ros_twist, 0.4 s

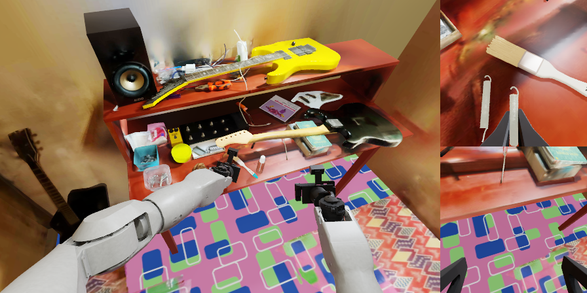R 592 -296 127, 78 -10 -61, 0 -99 15, 89. L 734 -4 23, 66 -26 -70, -36 -93 1, 8. Base. Camera 158 57 855, 65 -1 -76, 0 -100 1

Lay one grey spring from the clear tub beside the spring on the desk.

right_twist: {linear: {x: 0.000, y: 0.000, z: 0.000}, angular: {x: 0.00, y: 0.00, z: 0.00}}
right_gripper: {position: 0.089}
left_twist: {linear: {x: 0.008, y: -0.005, z: -0.003}, angular: {x: 0.01, y: 0.00, z: 0.01}}
left_gripper: {position: 0.003}
cmd_vel: {linear: {x: 0.000, y: 0.000}, angular: {z: 0.000}}
